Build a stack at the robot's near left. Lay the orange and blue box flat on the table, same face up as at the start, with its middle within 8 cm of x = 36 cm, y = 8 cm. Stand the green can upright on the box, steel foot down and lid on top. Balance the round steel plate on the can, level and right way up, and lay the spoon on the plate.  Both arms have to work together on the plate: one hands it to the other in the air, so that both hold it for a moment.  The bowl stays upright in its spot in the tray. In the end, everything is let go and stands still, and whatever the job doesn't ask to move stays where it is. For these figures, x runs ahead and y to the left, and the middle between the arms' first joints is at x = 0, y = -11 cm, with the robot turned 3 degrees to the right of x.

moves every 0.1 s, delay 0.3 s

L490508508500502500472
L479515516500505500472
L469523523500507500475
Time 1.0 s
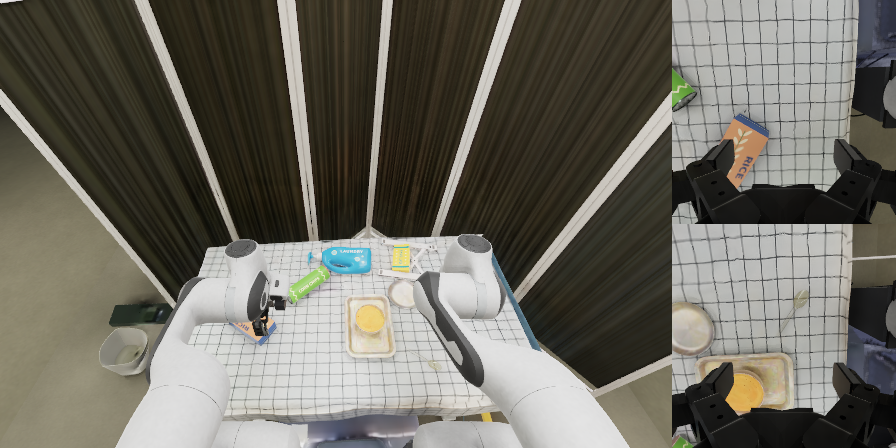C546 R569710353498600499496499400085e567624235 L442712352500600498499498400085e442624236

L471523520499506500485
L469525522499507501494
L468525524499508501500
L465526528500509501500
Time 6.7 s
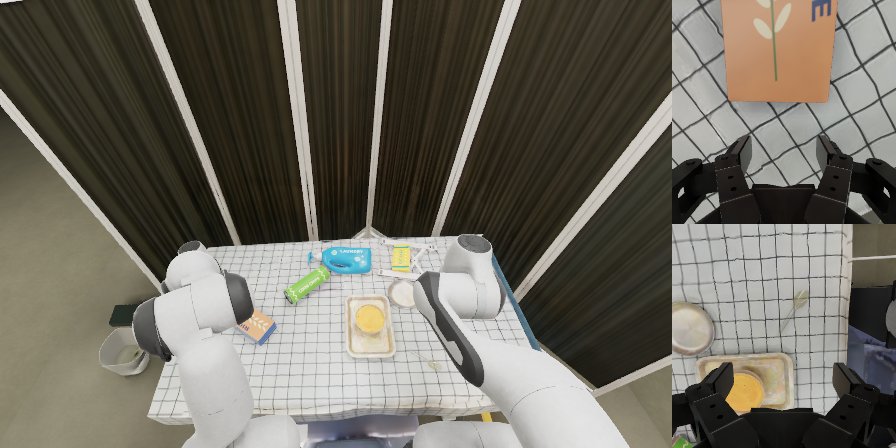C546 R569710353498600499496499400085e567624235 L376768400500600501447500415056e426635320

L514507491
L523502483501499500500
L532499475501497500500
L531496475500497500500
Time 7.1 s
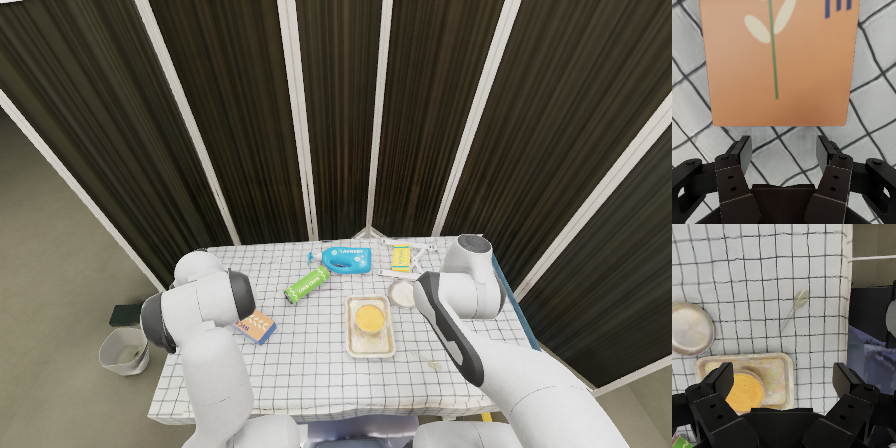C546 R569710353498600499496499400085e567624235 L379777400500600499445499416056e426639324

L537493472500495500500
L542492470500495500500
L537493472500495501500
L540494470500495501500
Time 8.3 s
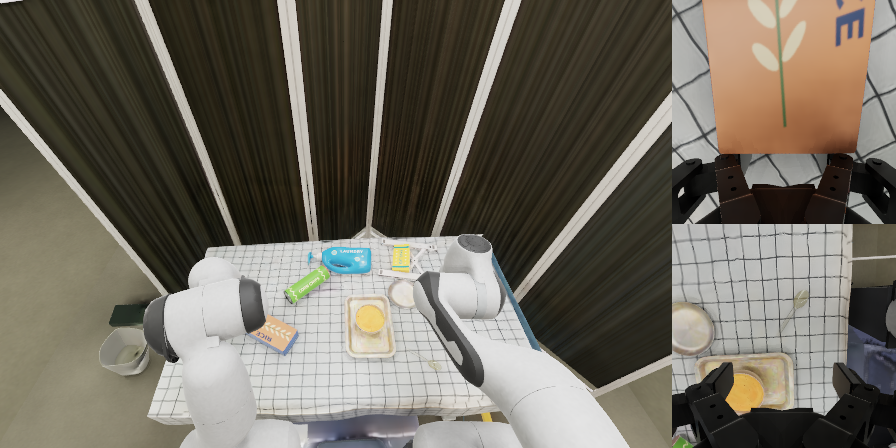C546 R569710353498600499496499400085e567624235 L405779385501600500452500412056e435630316

L537493472500496501500
L540493472500496501500
L535494475500496501500
L536489475500497501500
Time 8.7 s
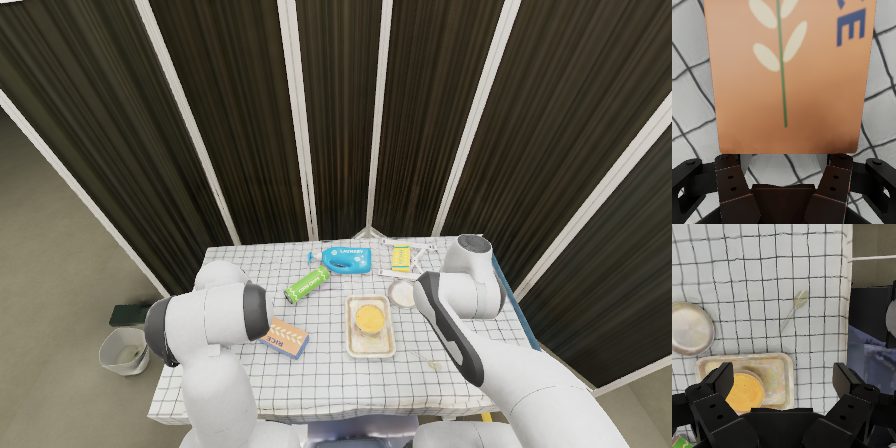C546 R569710353498600499496499400085e567624235 L414779381501600500456501410056e438628313

L537484475500497501500
R502508507500496500460 L524470481
R503516514501491500460 L511458487
R505524521501487500460 L499449490
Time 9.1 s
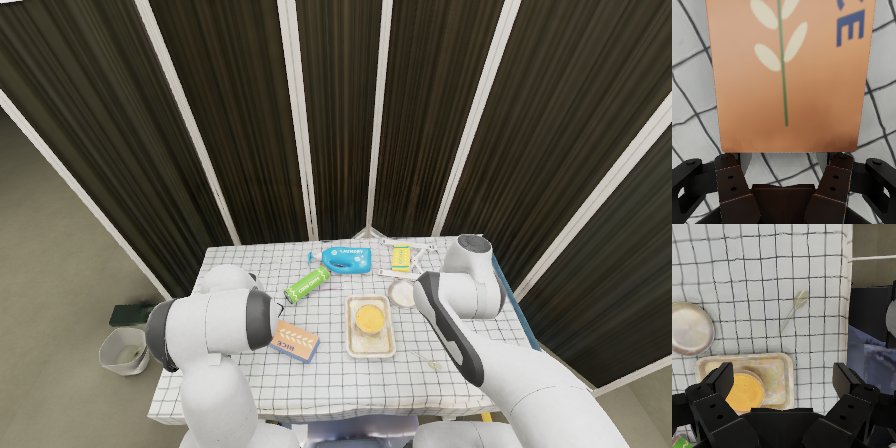C546 R569710353498600499496499400085e567624235 L425778375501600500459500409056e441625308

R505524519500488500460 L495455490
R506529521500486500465 L497454494498495500529
R506532524500484500475 L500455498498493500529
R506531525500484500485 L501459501497492501525
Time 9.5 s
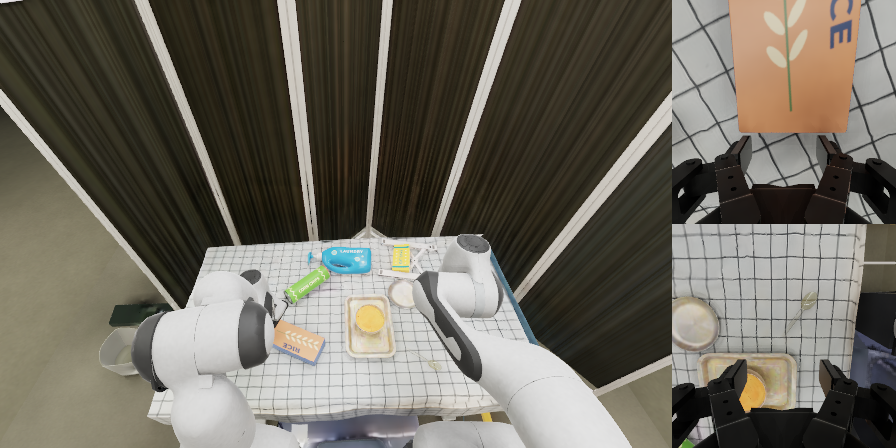C546 R570712356498600501503501400058e567623238 L429769375500600502459501409056e441621299

R507535528500482500494 L509471511498487501516
R508537531500481500500 L517484519497482501507
R507532528500483500500 L519495518497483502500
R507533530500482500500 L525501522496481501500
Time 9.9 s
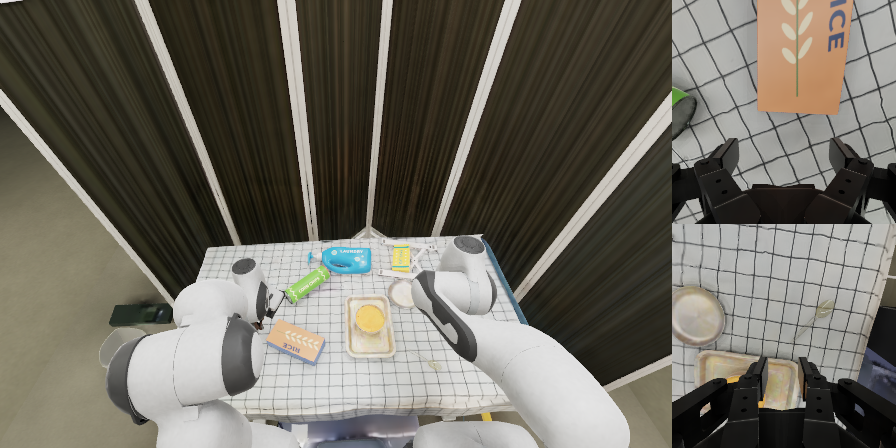C546 R571719361498600502515502401028e569620246 L428758377501600502464502407078e439618289

R508534533500481500500 L527505526496479501500
R507530530500483500500 L523506524496481501500
R507533531500483500500 L524507527496480501500
R506535534500481500500 L526507529496478500500
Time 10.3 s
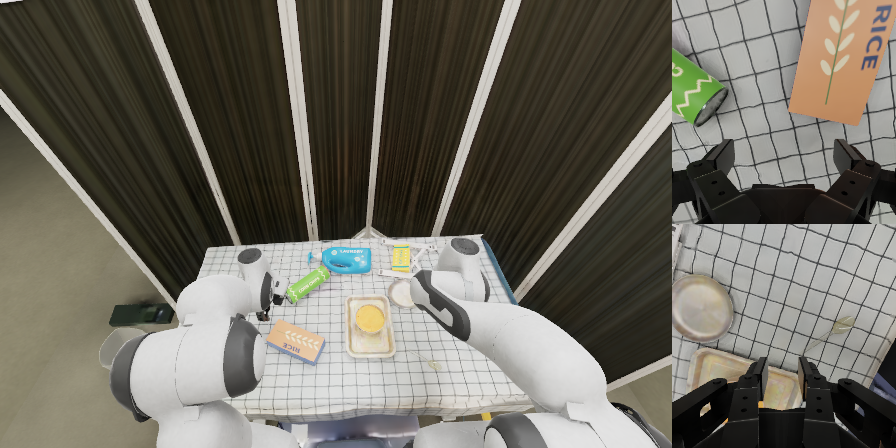C546 R572729370497600503533504406028e570617259 L433753385501600503481504402085e441619290

R505531530500484501500 L523506525496480500500
R504534532500483501500 L525505528496479500500
R505536534501482502500 L526505530496478501500
R504532530501484502500 L523505526496480501500
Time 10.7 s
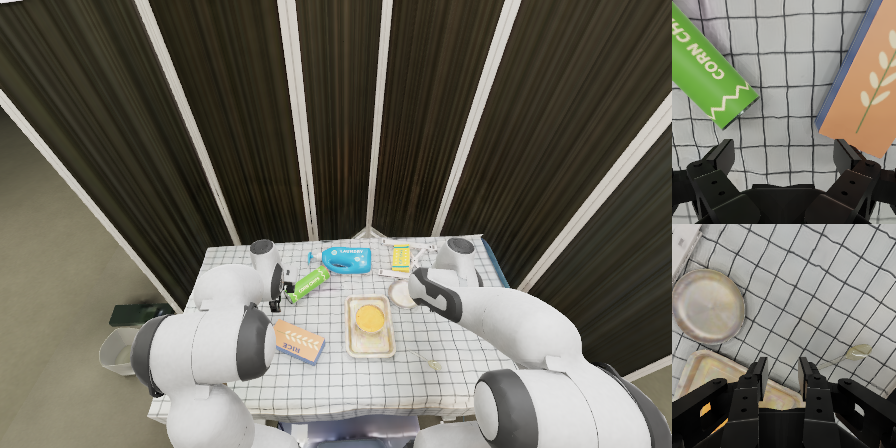C546 R574737377497600503549504413028e571617272 L440754394500600503501503400085e443621298

R505535532501484501500 L525505528496479501500
R506537534501482501500 L526506530496477500500
R505532531501484501500 L522505526496480501500
R506534532501484501500 L523505528497480501500
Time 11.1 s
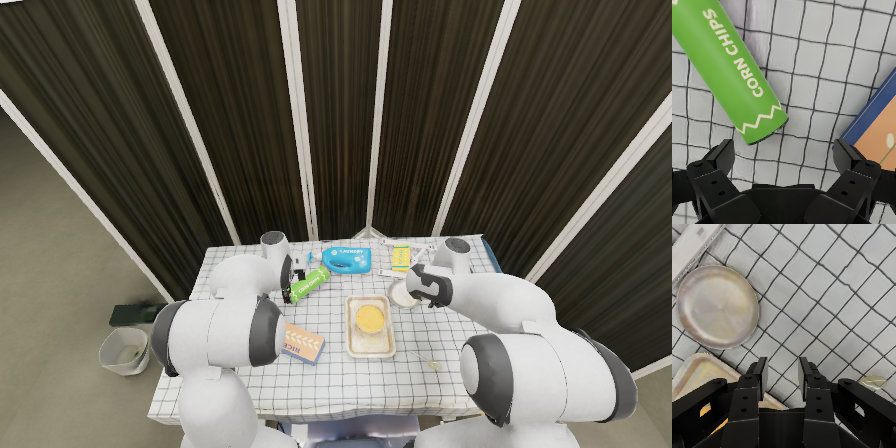C546 R576746385495600504563506423028e570618285 L447754403500600503520503402085e446624305

R506534531501484500500 L523505527497480501500
R506533530501485500500 L522504526497481501500
R505525523500489500500 L516503518496486501500
R504523520500491501500 L513503515496487501500
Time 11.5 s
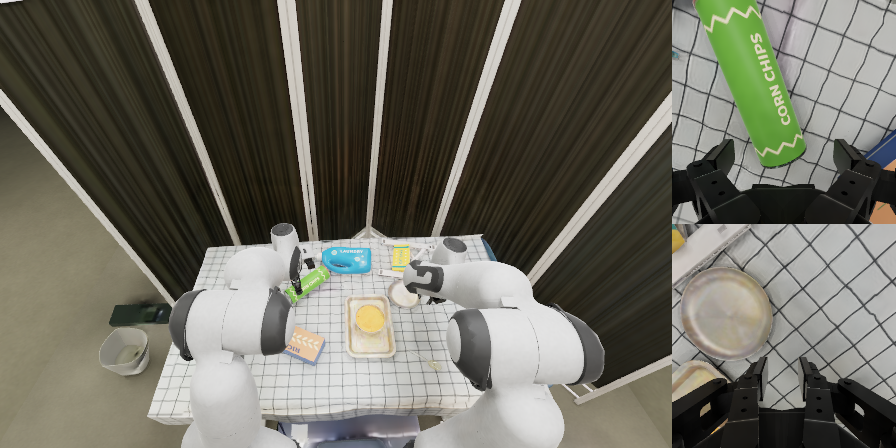C546 R577754393494600504575507434028e569621297 L453755411501600503538502408085e449627311

R503519519501491501500 L511503512497488501500
R503518517501492501500 L510502511497489501500
R502517516501493501500 L510502509497490501500
R502516514501494501500 L509501508497491502500
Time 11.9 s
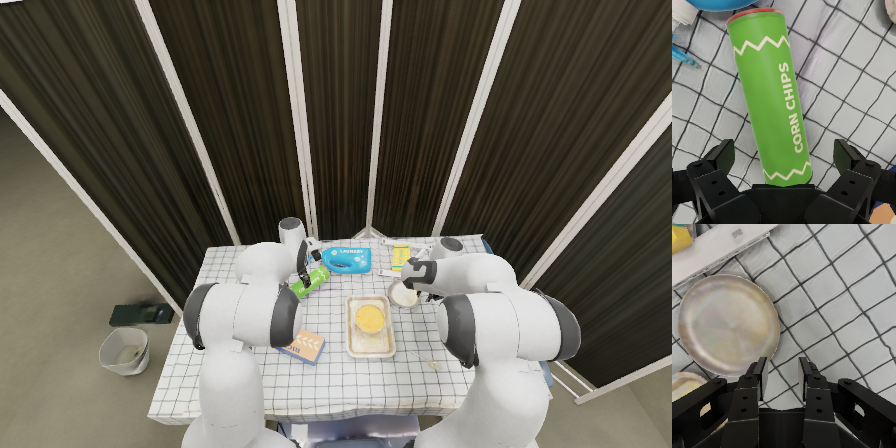C546 R578761399494600503582507443028e568625306 L458756418501600502550501414085e452631316

R501514513501495502500 L508501507497492502500
R501514512501495502500 L507501506497492502500
R501513511501495501500 L506501505497493502500
R501513510501495501500 L505501505497493501500
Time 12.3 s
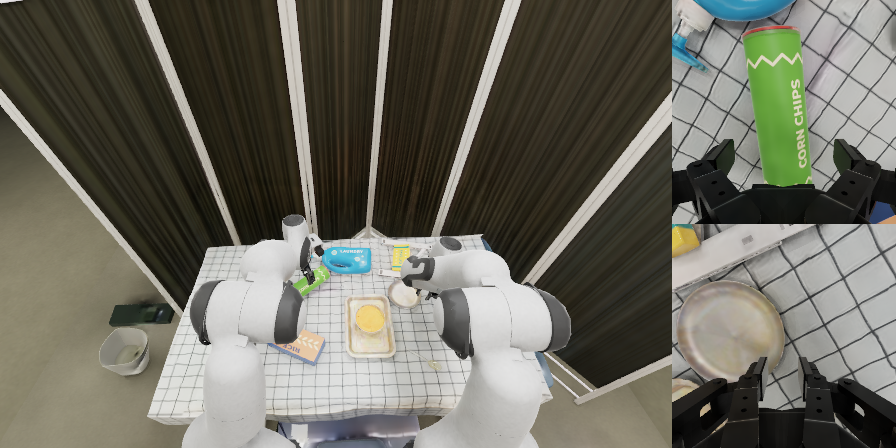C546 R579764402494600504586507449028e568627311 L460756422501600502557501418085e453633319

R500511508501497501500 L503501502497494501500
R500509507 L502500500497496502500
R500507505 L501500498497497502500
R500506505 L500500497497497502500
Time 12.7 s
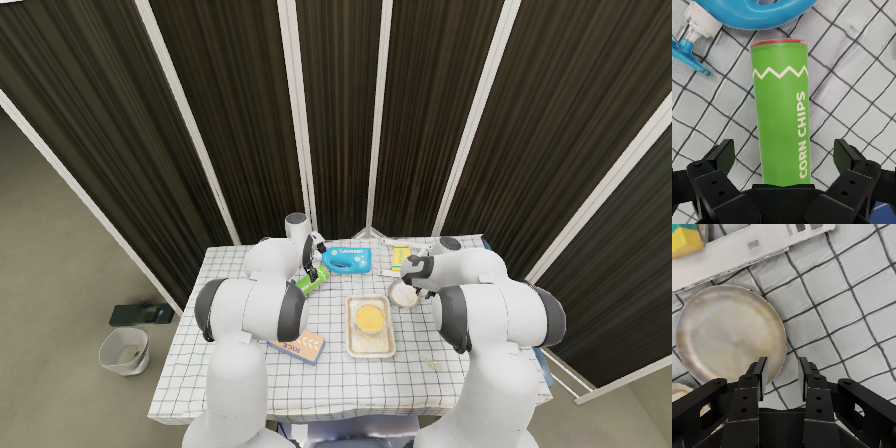C546 R579766404493600504588508453028e568629313 L462756424501600502561501421085e454634320

R499505504 L500500497497497502500
R499505504 L500500497498497502500
R499505503 L500499498498498502500
R500504502
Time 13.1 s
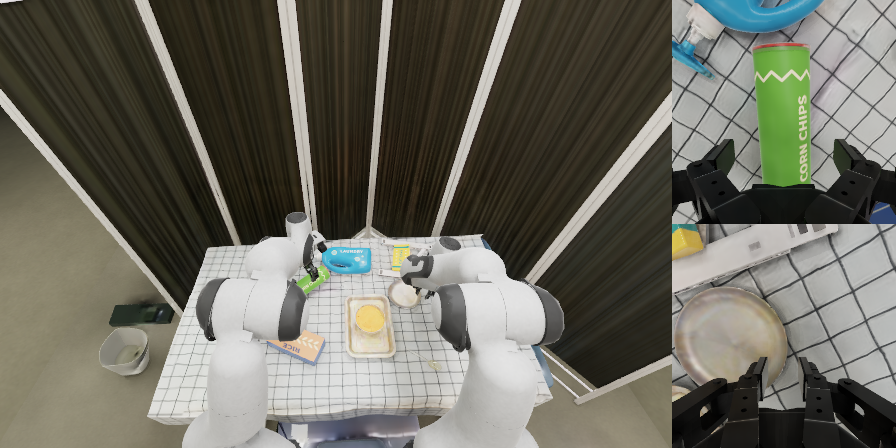C546 R579767405493600504588508454028e568629314 L463756425501600502562501421085e454635321

R500502501
hold
L498501500
hold
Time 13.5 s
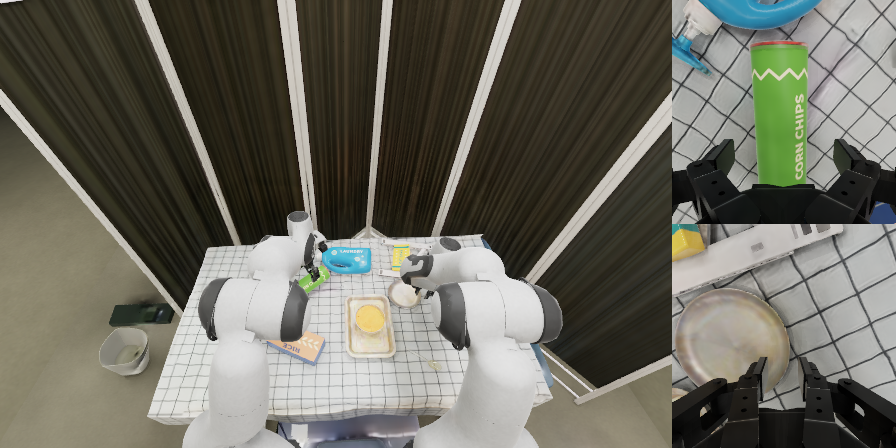C546 R579768405492600504588509454028e569630315 L463756424500600500564500423085e455635321

hold
hold
hold
hold
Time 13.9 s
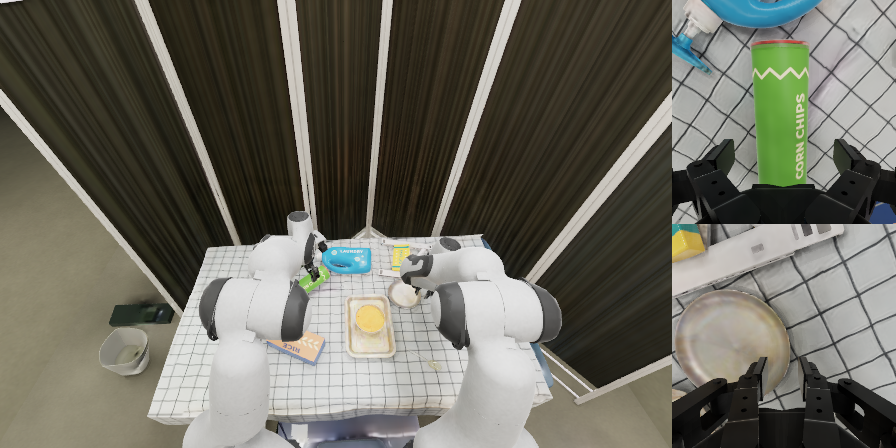C546 R579768406492600504588509454028e569630316 L463756424500600499564499423085e456635321

R500506499 L499514501
R500513500 L499529501
R500517500 L499538502501499500500
R500522500 L500546504
R500524500 L501550505
R500522501 L503546505502498498500
R500520502 L504531505502498497500
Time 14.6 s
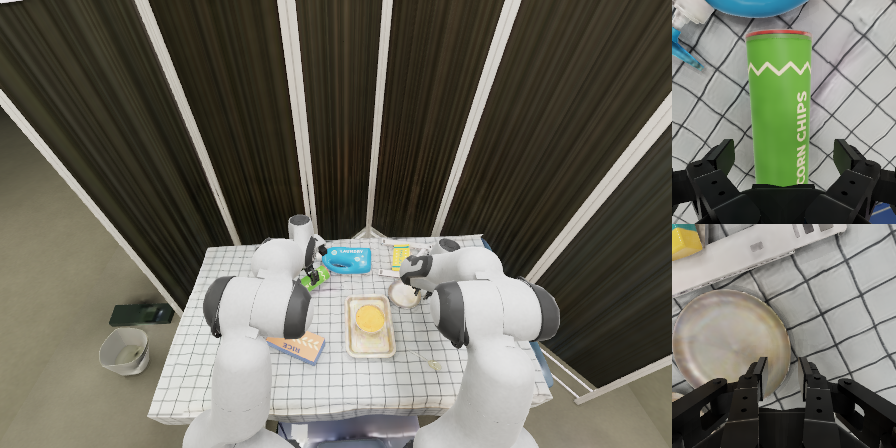C546 R579769406492600505588509454028e569631317 L462761423499600498564499423085e456637323

R501518503 L504517507502498497500
R501513504 L504505508503498496500
R501508503 L504499507503498496500
R501505503 L504498506503498496500
